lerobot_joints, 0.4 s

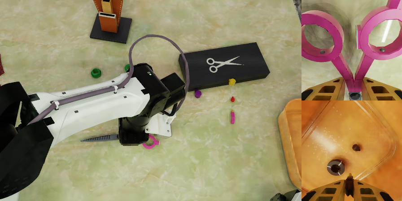R joints -40 93 64 -61 0 -83, 209 -483 75, -1 1 -100, 68 -73 -1, 8. L joints -56 118 87 -68 -6 32, 215 34 39, -2 19 -98, -100 -6 1, 18. Camera 2 3 707, 42 -4 -91, -2 -100 4
{"right_j1.pos": -39.8, "right_j2.pos": 93.5, "right_j3.pos": 63.6, "right_j4.pos": -61.0, "right_j5.pos": -0.2, "right_j6.pos": -83.4, "right_grip.pos": 9, "left_j1.pos": -55.7, "left_j2.pos": 118.3, "left_j3.pos": 87.1, "left_j4.pos": -68.1, "left_j5.pos": -5.7, "left_j6.pos": 31.7, "left_grip.pos": 19}

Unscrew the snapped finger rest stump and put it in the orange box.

{"right_j1.pos": -39.7, "right_j2.pos": 94.1, "right_j3.pos": 62.1, "right_j4.pos": -58.5, "right_j5.pos": -0.4, "right_j6.pos": -83.6, "right_grip.pos": 0, "left_j1.pos": -55.6, "left_j2.pos": 119.5, "left_j3.pos": 84.2, "left_j4.pos": -63.2, "left_j5.pos": -5.9, "left_j6.pos": 31.8, "left_grip.pos": 0}
